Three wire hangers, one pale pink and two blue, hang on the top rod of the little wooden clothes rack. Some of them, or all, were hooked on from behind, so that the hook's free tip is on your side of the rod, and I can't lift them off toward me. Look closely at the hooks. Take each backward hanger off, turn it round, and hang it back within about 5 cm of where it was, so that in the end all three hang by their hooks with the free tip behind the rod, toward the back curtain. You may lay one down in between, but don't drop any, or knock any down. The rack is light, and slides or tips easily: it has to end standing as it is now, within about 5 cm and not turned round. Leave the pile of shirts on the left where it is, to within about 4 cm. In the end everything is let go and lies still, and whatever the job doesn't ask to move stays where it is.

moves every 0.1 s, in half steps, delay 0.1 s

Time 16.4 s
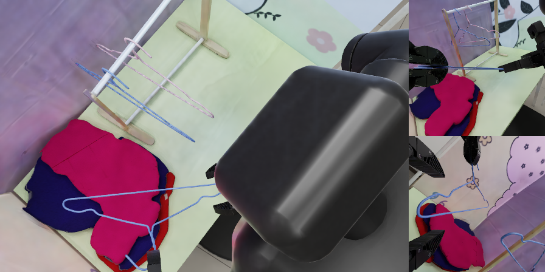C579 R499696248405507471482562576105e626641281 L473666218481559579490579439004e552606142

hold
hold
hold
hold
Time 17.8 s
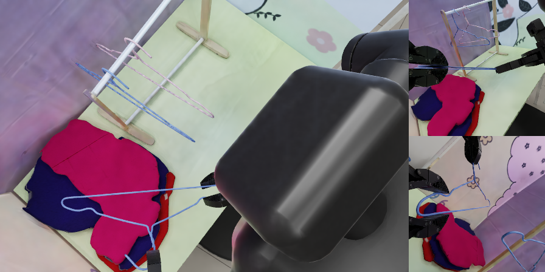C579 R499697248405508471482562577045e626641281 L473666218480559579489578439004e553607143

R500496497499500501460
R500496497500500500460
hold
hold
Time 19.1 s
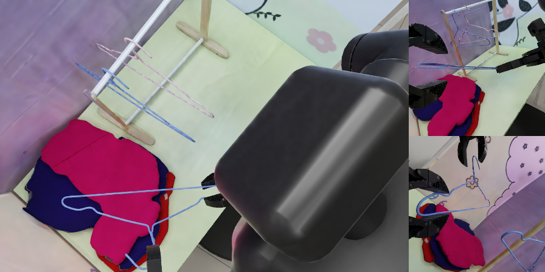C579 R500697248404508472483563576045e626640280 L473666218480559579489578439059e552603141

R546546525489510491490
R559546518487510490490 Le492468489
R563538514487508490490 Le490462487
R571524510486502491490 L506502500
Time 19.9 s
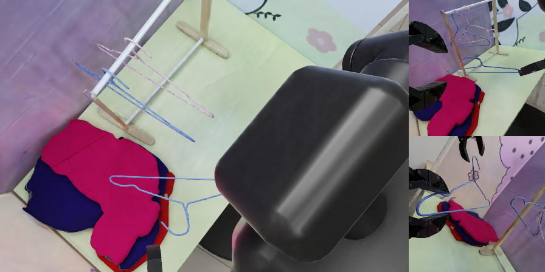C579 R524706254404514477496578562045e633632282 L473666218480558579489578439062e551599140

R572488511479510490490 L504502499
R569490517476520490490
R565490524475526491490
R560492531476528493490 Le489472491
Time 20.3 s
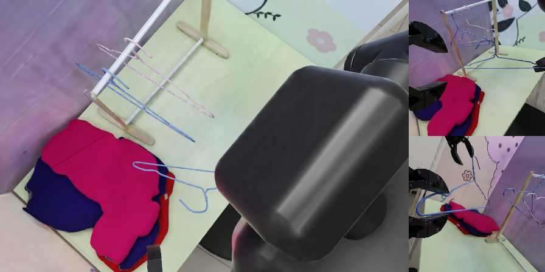C579 R538704257402516485507587548045e639623284 L473666218480559579489578439062e550595139

R556492535477530494490e513458471 Le486468488
R552490542480530497490e510462470 L506502500
R552490548480532500490 L500500500
R547488555482530504490
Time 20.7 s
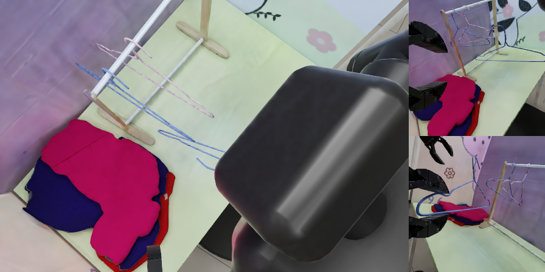C579 R549701265402517503517594531045e641615280 L473666218480559578489578439062e549592138

R541486557481530507490 Le487474493
R515486561484524510490 Le486470491
R489484563486520514490 L504502499
R465484562491514514490 L500500500
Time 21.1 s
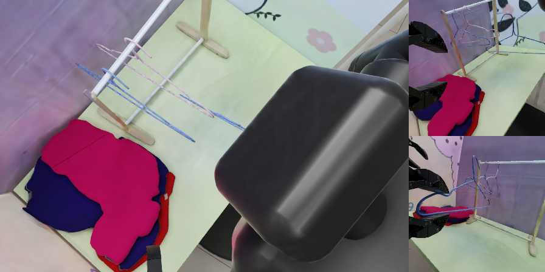C579 R554699277403513520517598514045e642612279 L473666218480559579489578439062e548589137

R451486556496508513490
R444488551496504513490
R443490550497502514490 Le486474491
R440490550498500513490e490528504 Le485472493
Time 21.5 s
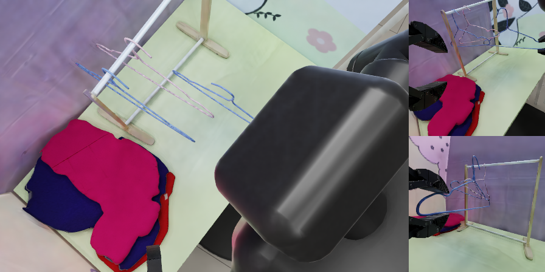C579 R545696287403506525508599508045e641616282 L473666218480558579488578439062e547589137

R440490550498500513490e489528503 L504500501
R444490554500502511490 L500498500
R445492556497502511490
R447490557498498513490
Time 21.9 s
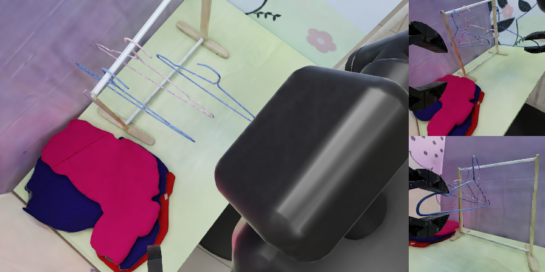C579 R534695296403499526501600506045e639622284 L473666218480559579489578439062e546586136

R448490559498496513490 Le486480494
R454490561500496511490 Le486478494
R458488563500494511490 L504502501
R475470541501496507490
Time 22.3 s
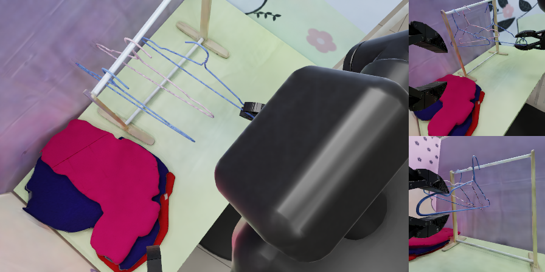C579 R525693307403492524492600503045e637627290 L473666218480559579489578439062e545583135

R490456518e511478503
R499454501e517468492
R501474504 Le487484496
R500478503 Le486482494
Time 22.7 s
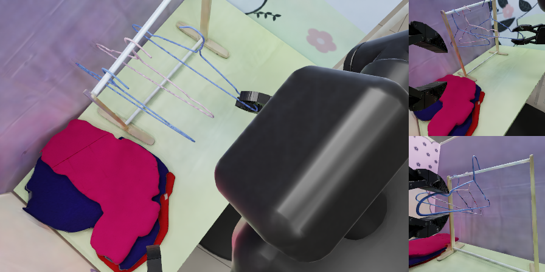C579 R522686311403490522490599504045e638625293 L473666218480558579488578439062e544583135

R500478503
R500476503
R500482503
R500486503
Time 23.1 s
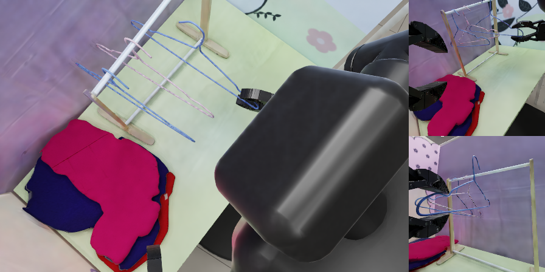C579 R522682311403490523490599504045e639622293 L473666218480559579489578439062e543581135

R500488503
R500488503 Le487486496
R500490503 Le487484496
R500490503
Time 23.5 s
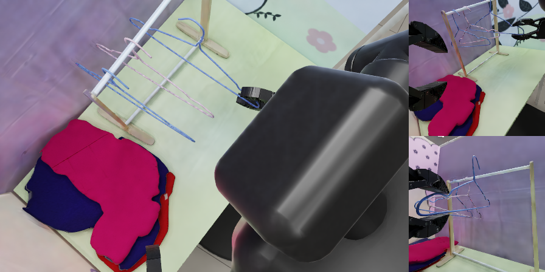C579 R522679311403490523490599504045e640621293 L473666218480558579489578439062e542580134

R500490503
R500494503
hold
hold
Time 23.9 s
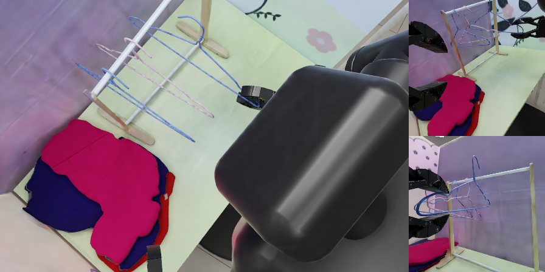C579 R522678311403490522490599504045e640620294 L473666218480559579489578439062e542579134

hold
hold
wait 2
R487486507500502497490
R473472515501504496490
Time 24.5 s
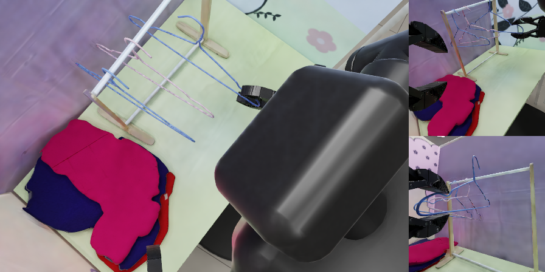C579 R522678311403490523491600504045e640620294 L473666218480559579489578439062e542579134

R464466521
R461474526
R458488529
R456496529
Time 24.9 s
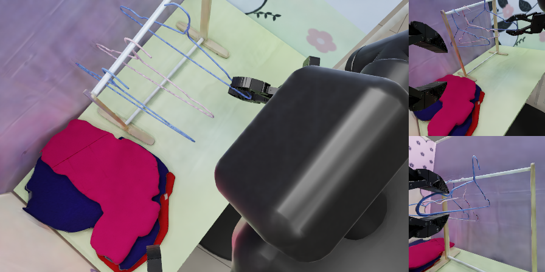C579 R515673316403492524493600504045e640620295 L473666218480559579489578439062e542579134

R459512526
R461524523
R471534516
R480532511
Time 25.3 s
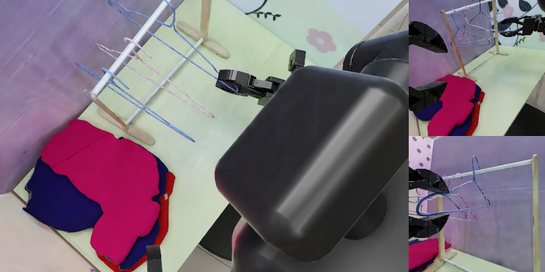C579 R508676321403492524493600505045e636628297 L473666218480559579489578439062e542579134

R486530505e483528488
R491516503e490516487
R496514501
R497514503
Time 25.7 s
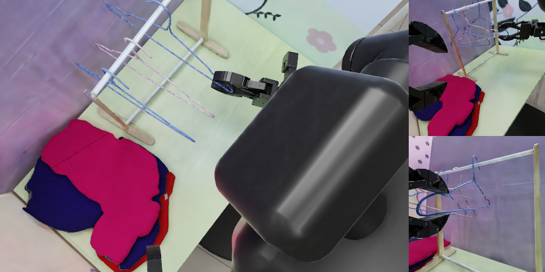C579 R505681322403492524493600505045e633633296 L473666218480559579489578439062e542579134

R497516500
R497512497
R497512497
R497510497
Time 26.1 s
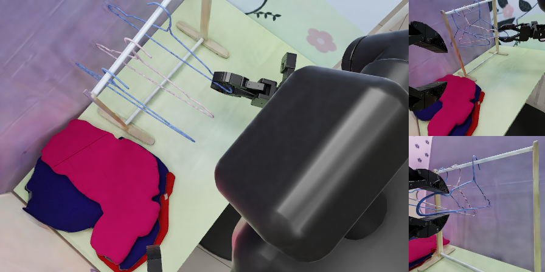C579 R505684323403492524493600505045e632634296 L473666218480559579489578439062e542579134

R497510497
R497510497
R497508497
R497504497
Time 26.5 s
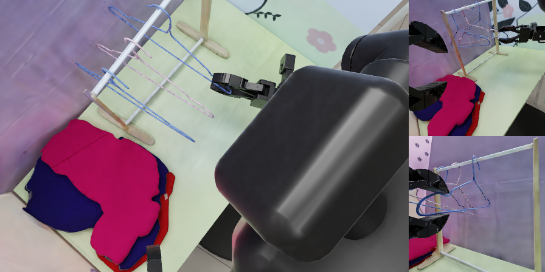C579 R505686323403492524493600505045e631636296 L473666218480559579489578439062e542579134

hold
hold
hold
hold
hold
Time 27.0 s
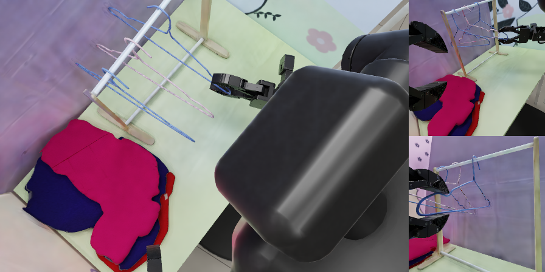C579 R505686323403491524492600505045e631636295 L473666218480559579489578439062e542579134

hold
R501500499500500500540
R501500499500500500540
R516502499499498499540
R531506498499498499524
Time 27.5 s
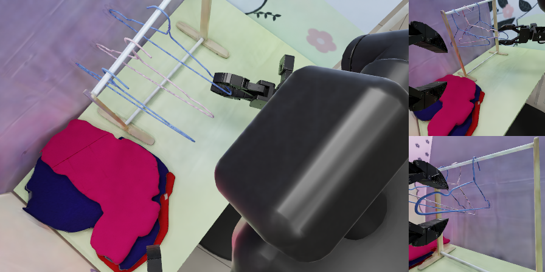C579 R505686322403491524492600505071e632635296 L473666218480559579489578439062e542579134

R550508491497496494511
R560510484496496493500
R551498467494494491500
R538488453492494489500
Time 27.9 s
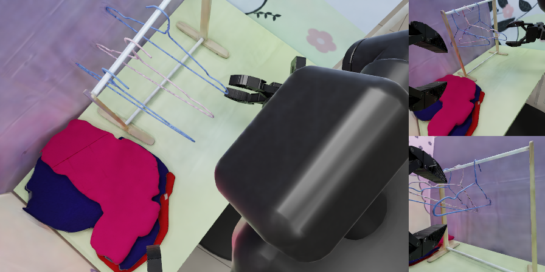C579 R514687319403494522495600502087e636629297 L473666218480559579489578439062e542579134

R515474447490492487500
R498470446490492487500
R477464456492492489500e513470487
R462464464490494490500e507482487
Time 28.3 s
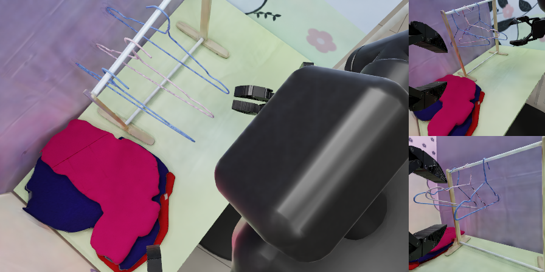C579 R516683309401505516504600495087e640620297 L473666218480559579489578439062e542579134

R451464481493496493500
R444468488496494493500
R442476492497496494500
R448482492
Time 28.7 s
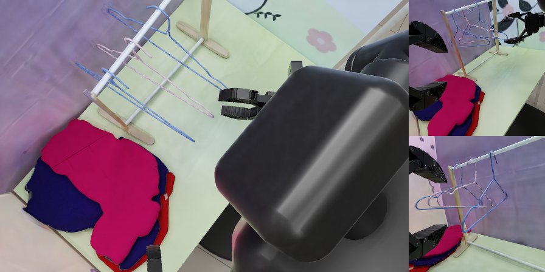C579 R506678305402513512511599491087e640620296 L473666218480559579489578439062e542579134

R458490494497498500500
R475494497
R480496497
R480500494
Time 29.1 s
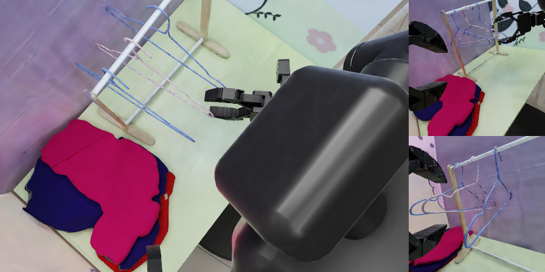C579 R499676303401513511512599490087e637626295 L473666218480559579489578439062e542579134

R479498495500498497500
R483500497
R486496497e493512487
R489500497e495510486
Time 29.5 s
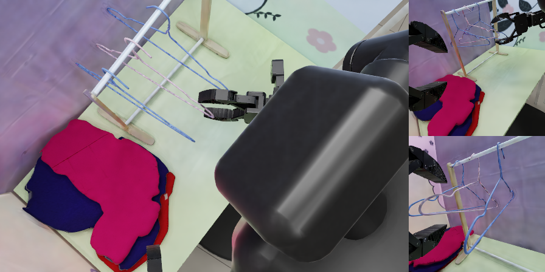C579 R495676302402515510514599490087e636629294 L473666218480559579489578439062e542579134

R492500500
R490500498
R489500497
R493500498
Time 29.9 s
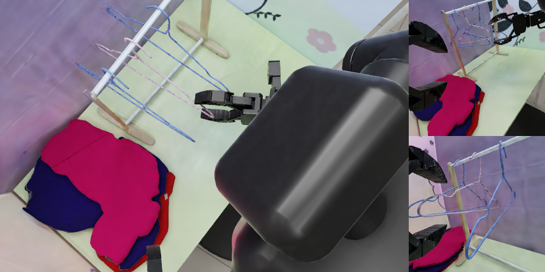C579 R493676302402514510513599490087e635630292 L473666218480559579489578439062e542579134

hold
hold
hold
hold
R501504504499500499460
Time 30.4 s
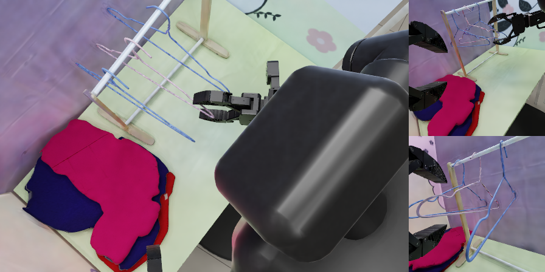C579 R493676302402514510513599490087e635631292 L473666218480559579489578439062e542579134

R504506507499500499460
R503504506501500499460
R503502503501500499460
R501500501500500500460
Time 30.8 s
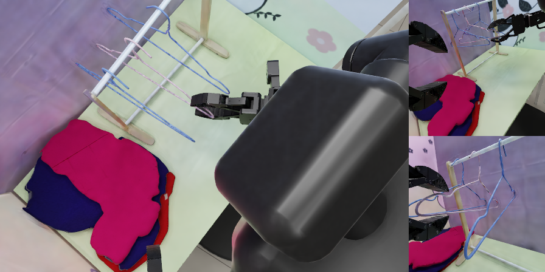C579 R493676302402515510514598490049e635631293 L473666218480559579489578439062e542579134

R501500501500500500460
R500488503499500499460
R500476503499500499460
R500458503497500494490
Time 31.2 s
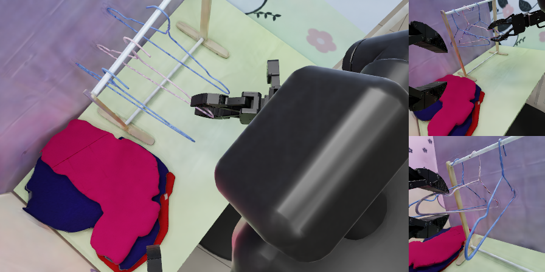C579 R493675302402516510515598489046e635630293 L473666218480559579489578439062e542579134

R501446501494500491490
R496432504493500490490
R493432507490500487490
R493452507494500494490
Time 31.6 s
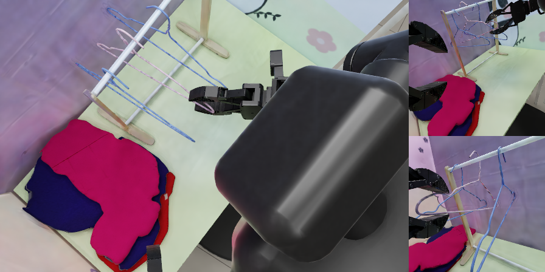C579 R493666303403525509523596484046e637626294 L473666218480559579489578439062e542579134

R497478503
hold
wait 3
R491486506496500496490
R484472510492500491490
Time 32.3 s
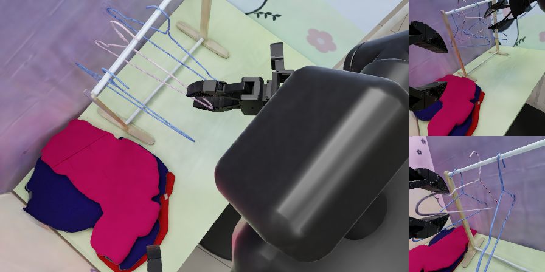C579 R492662303404527508525595482046e637626295 L473666218480559579489578439062e542579134

R477464514492500491490
R476472515494500491490
R477484514494500491490
R479492512492500491490e472542491
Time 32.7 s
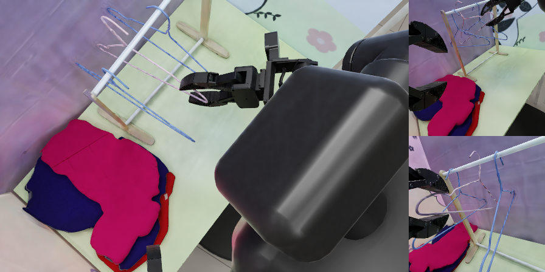C579 R489658305407536506534591477046e635631296 L473666218480559579489578439062e542579134

R486506508493500493490e479532487
R490514510497502497490
R499536501
R504544493
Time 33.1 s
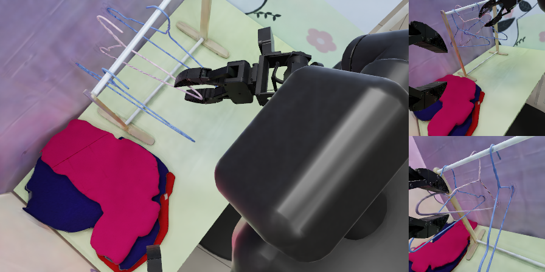C579 R487661307409540505537589473046e631636295 L473666218480559579489578439062e542579134

R513560487501500501490
R519570485504500507490
R517552486
R519552485506498506490e507490479
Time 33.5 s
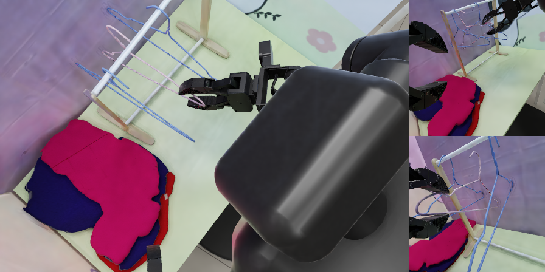C579 R489671306407537507534591475046e633634294 L473666218480559579489578439062e542579134

R517554483511498517490e503494475
R520560489507500510490
R533548479508498503490
R546534470511496503490
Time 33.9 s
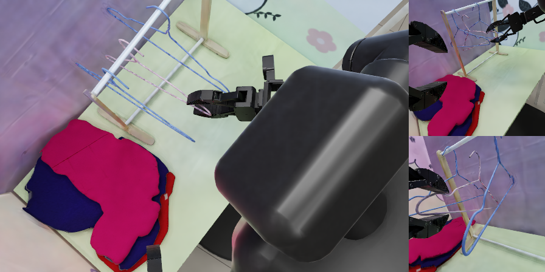C579 R492680304404528508526595482046e634632291 L473666218480559579489578439062e542579134

R537530472
R540528472504496499490
R547526468511496503490
R539528474507498499490
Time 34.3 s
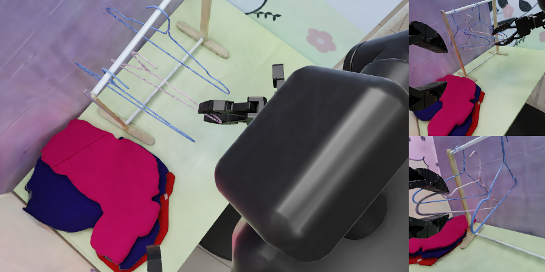C579 R500684299404525507524596489046e637627289 L473666218480559579489578439062e542579134

R540526472506498500490
R549524470510496504490
R540528475506496500490
R539524474508498500490
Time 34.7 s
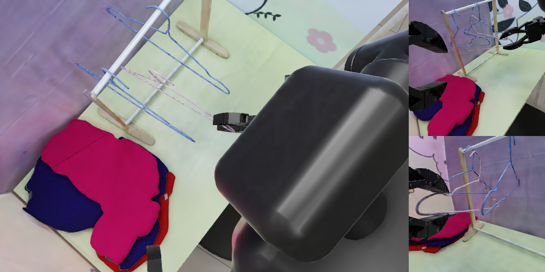C579 R508689294403523507523597496046e639622287 L473666218480559579489578439062e542579134

R547522468513496504490e506480472
R540524472
R541524477507498499490
R549522473514498503490
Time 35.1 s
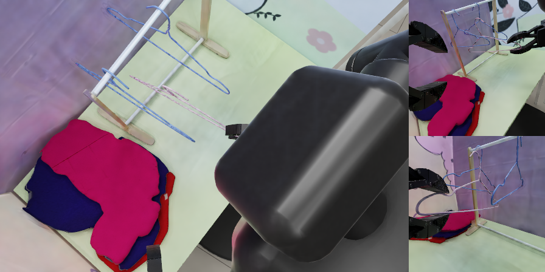C579 R516693289402521506521598503046e640619284 L473666218480559579489578439062e542579134

R539524474507498502490
R537522472507498502490
R547522468513496504490
R539522474506498500490
